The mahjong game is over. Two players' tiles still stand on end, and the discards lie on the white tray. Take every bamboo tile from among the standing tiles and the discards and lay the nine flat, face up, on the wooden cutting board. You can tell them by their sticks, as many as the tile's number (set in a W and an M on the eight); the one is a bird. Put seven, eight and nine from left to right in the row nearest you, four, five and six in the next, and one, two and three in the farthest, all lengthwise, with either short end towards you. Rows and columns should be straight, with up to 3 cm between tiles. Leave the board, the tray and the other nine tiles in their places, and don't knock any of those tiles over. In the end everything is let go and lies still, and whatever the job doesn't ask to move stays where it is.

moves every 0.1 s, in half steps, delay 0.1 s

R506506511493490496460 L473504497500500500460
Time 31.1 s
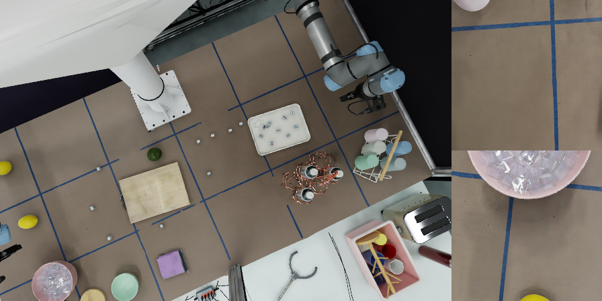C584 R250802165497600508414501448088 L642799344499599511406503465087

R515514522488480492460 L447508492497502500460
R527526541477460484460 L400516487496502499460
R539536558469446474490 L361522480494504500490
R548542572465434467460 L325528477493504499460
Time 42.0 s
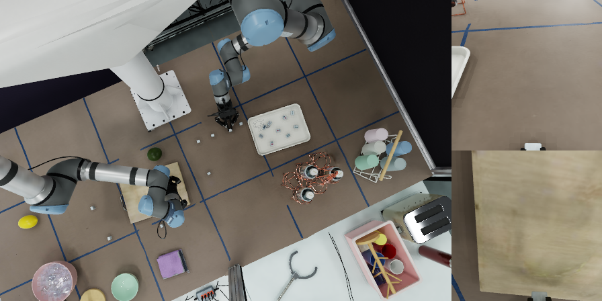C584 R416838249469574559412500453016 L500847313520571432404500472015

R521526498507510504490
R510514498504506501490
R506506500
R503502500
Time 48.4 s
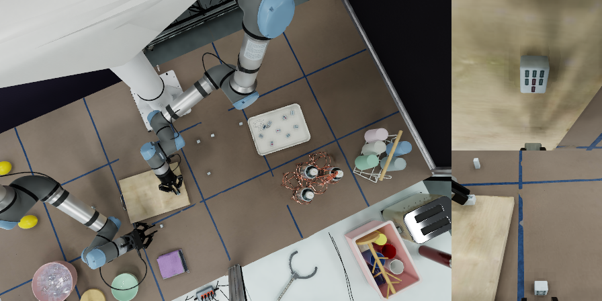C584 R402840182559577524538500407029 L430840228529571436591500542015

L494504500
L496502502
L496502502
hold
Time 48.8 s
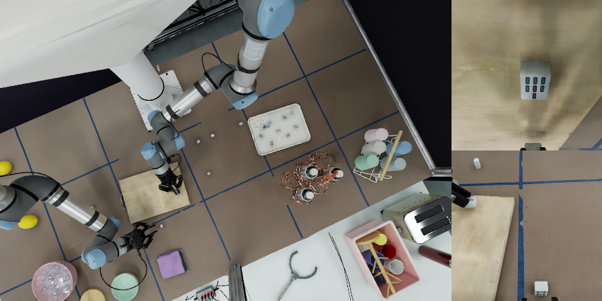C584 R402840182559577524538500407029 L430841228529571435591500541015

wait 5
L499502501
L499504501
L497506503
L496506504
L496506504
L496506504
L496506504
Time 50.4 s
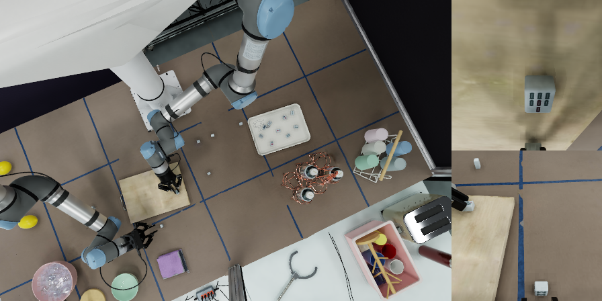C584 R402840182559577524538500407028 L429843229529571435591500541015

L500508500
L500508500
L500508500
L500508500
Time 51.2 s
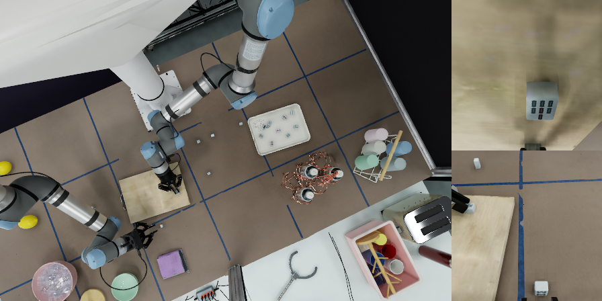C584 R402840182559577524538500407028 L429844229529570435591500541015

hold
L501498501
L501496501
L501494499
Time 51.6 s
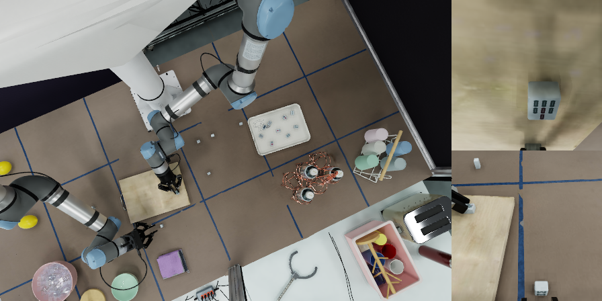C584 R402840182559577524538500407028 L429844229529571435591500541015

L501494499
L501496499
L504498498
L504498498
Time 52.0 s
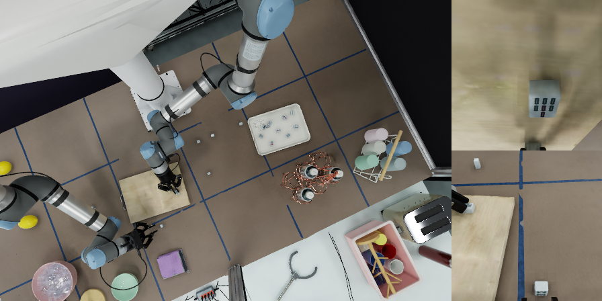C584 R402840182559577524538500407028 L428843229529571435591500541015

hold
L504500498
L504500498
L504502498
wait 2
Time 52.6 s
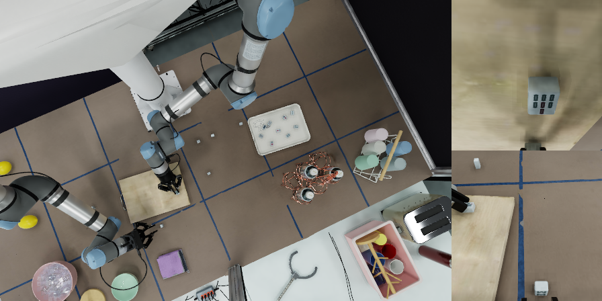C584 R402840182559577524538500407028 L429843229529571435591500541015

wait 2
R513518501 L499500501500500500514
R526536505 L499500501500500500513
R536546509 L497474509501496501513
R540552513 L496448516501492501513
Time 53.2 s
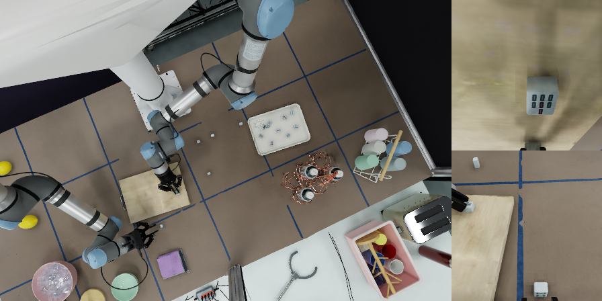C584 R403842182559577524538500407028 L429843229529571435591500541017

R532542510 L507436528512468508509
R522530509 L516432539522444515500
R512518505 L529448546532420524500
R506508503 L536458547537400531500
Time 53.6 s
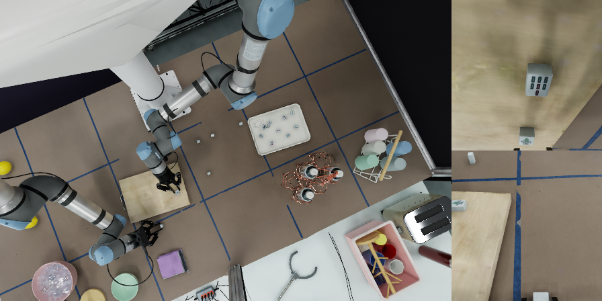C584 R407847183559577524538500407028 L430838232534574442586500550028

R501502501501500499472 L540472551537388540500
R500500500501500499472 L543482551534382545500
R500500500501500499472 L544490552529378548500
L544494549525378553500
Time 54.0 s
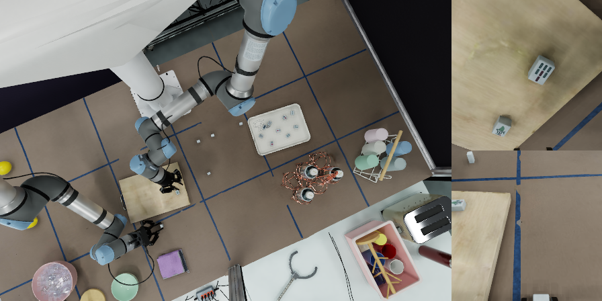C584 R407848183559577524538500407024 L435835237540587471557501582028

R500500500500500500482 L543498548516378556500
R499498499500500500485 L541498547512378558500
R499498499500500500485 L543500545502378559500
R499500499500500500485 L541500544497378560500
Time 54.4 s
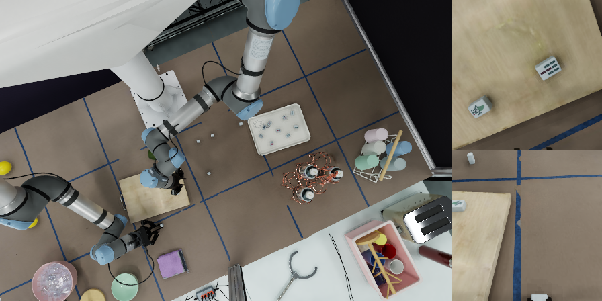C584 R407848183560576525538500407016 L440835243527596496509501600028

L541500541488378557500
L542500539481378556500
L544500541475378553500
L545500539468378549500
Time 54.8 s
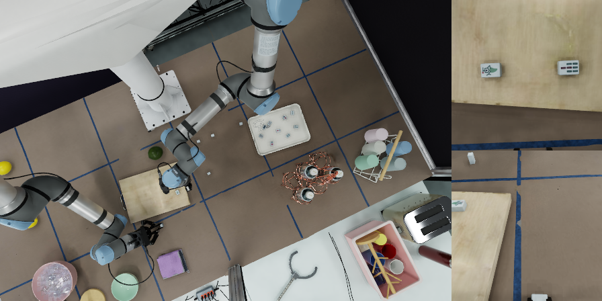C584 R407848183560576525538500407016 L445836248503600499458502591028

L545498539461378545500
L547498538456378541500
L544498541450378536500
L545498539447378530500
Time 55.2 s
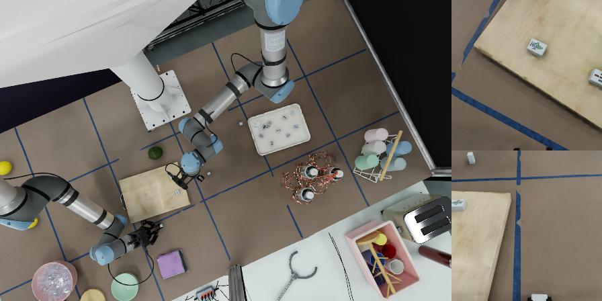C584 R407848183560576525538500407016 L451836253490598481419503558028

L548498539441378522500
L548498539440380515500
L551498539439380506500
L552498538438382499500
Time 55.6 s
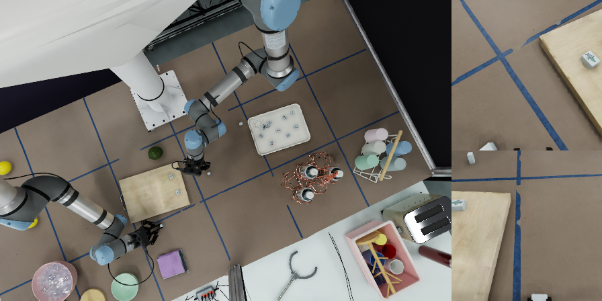C584 R407848183560576525538500407016 L458837257498590456401502510028

L551504531445394495500
L548510522452406490500
L540518507463430490500
L531524493474452492500
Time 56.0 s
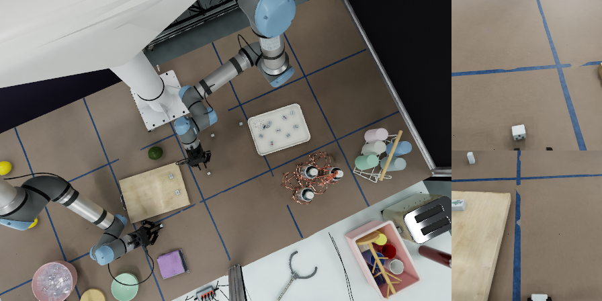C584 R407848183560576525538500407016 L464838261524577441407501464028

L519520491484470494500
L510514493491484497500
L504508496496492499500
L499504499
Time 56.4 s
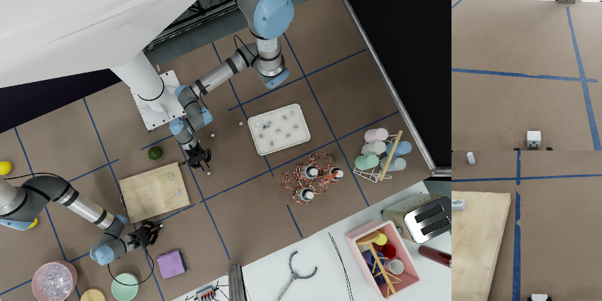C584 R407848183560576524538500407016 L468840260535571440414500450028

hold
L496500499
L494500500
hold
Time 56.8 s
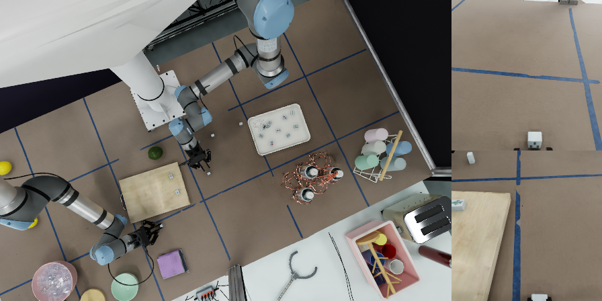C584 R407848183560576524538500407016 L468841260536571440414500449028

hold
hold
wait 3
R500470503 L505516488500502500500
R500440503499500501490 L510532477500504500500
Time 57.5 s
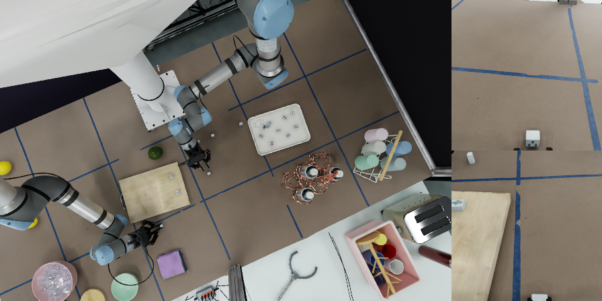C584 R407847183560576524538500407016 L467841260536571440414500449028

R499416513496510510490 L516542468
R495400520494518519490 L521544460
R496414540490532532490 L519534468
R495430555487544543490 L515524475
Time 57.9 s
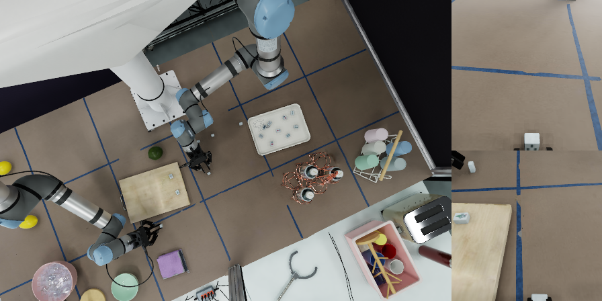C584 R408839185558579522535500406016 L469845257535571439413500450028

R496454572486556556490 L509512484
R495474588490562564490 L505506491
R492486597494570574490 L504502496500500500471
R491494604497574579490 L503498497500500500471
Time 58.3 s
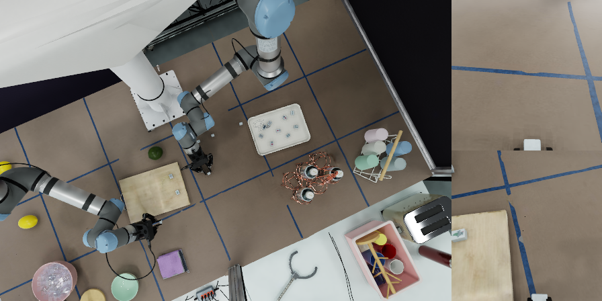C584 R409833192543590507514501401016 L470848255535571439413500450028

R490500614505580586490 L503498497500500500471
R493500622512586590490
R496500630522590591490 L500498500500500500484
R498498635529592592490 L500498500500500500485
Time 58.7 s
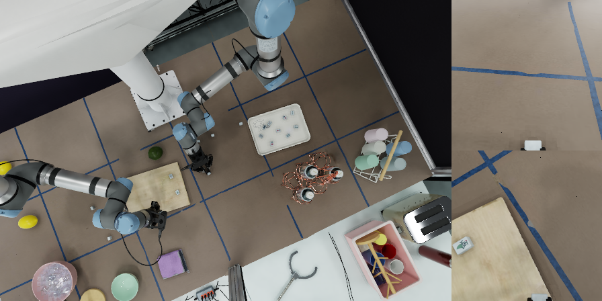C584 R409833205511599500481502402016 L470848255535571439413500450015

R501496640542594590490 L499500501500500500485
R502498641549594589490
R507498643560596583490
R511498644565596577490
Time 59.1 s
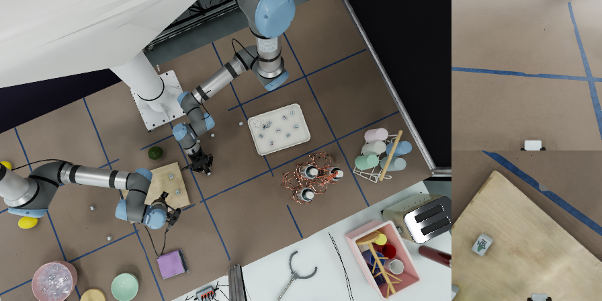C584 R409834221476595519444502417016 L470848254535571439413500450015

R513508635568590565490
R517518625566586556490
R516536594552566541490
R512554566539550528490
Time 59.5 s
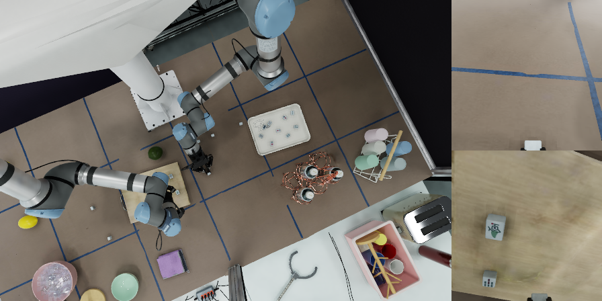C584 R410835237464576554417501444016 L470847254535571439413500450015

R509554541525530515490
R505552524514518508490
R502536513507510504490
R502524507504504501490
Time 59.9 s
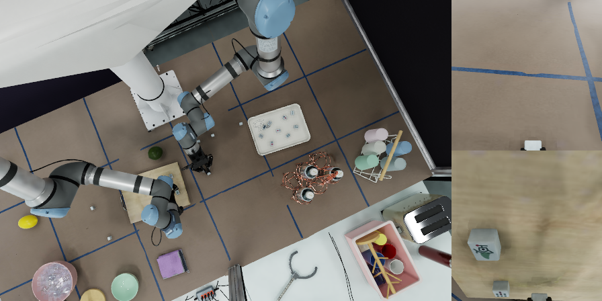C584 R411840244468565569409500458016 L470848255535571439413500450015

R500514503
R501508501
hold
hold
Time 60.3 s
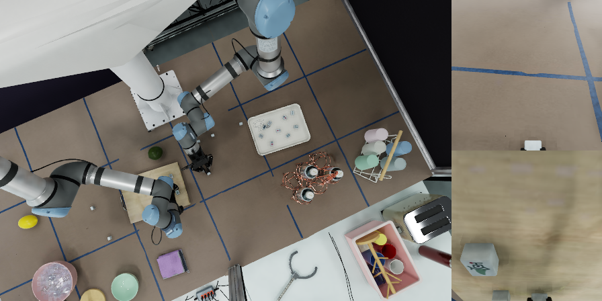C584 R411843244469564570409500459016 L470848255535571439413500450015

hold
hold
hold
hold
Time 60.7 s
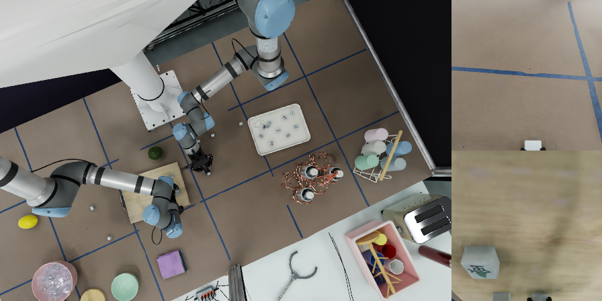C584 R411843244469564570409500459016 L470848255535571439413500450015

hold
R500498500500500500514 L500468500
R500498500500500500513 L499438499500504500490
R495470490497500500513 L484408491510526504490
R492442482497500500513 L471390481520548508490
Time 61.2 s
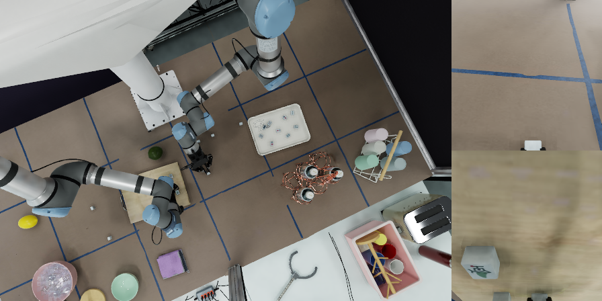C584 R411843244469564570409500459016 L469845255534571439413500451015

R447424457490500496511 L449406472533576512490
R403414431484498494500 L432428464543598513490
R355424415478498491540 L422452460551614509490
R318436405473496488540 L415470459555624505490
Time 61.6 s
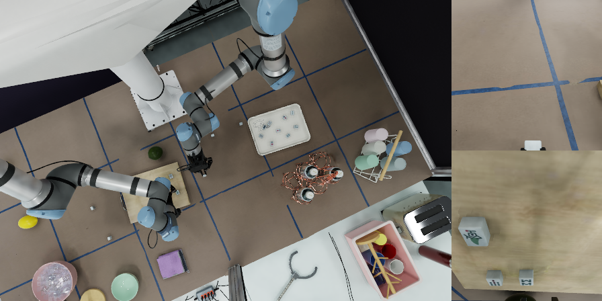C584 R407835240469567568409500459029 L464835252516580442403501476015

R294448399468496487540 L412480457558628496490
R282456396467496486540 L412488457556630489490
R275460395467496486540 L415492456556630481490
R274464397465496484535 L416494458553630475490
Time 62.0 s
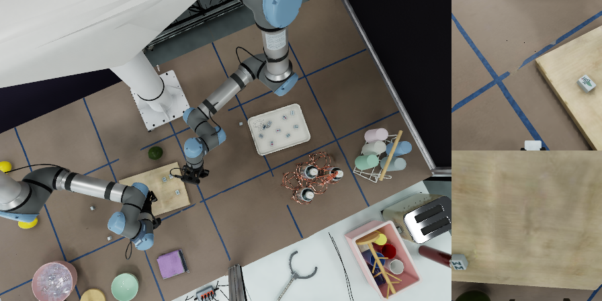C584 R384828229472576559410500457060 L454833247491592462404502528015

R273464395465496484520 L418494456550630467490
R271464397465496484519 L418494456545630463490
R271464397467496483514 L419494455539630455490
R273464398467496483500 L420494453534630449490
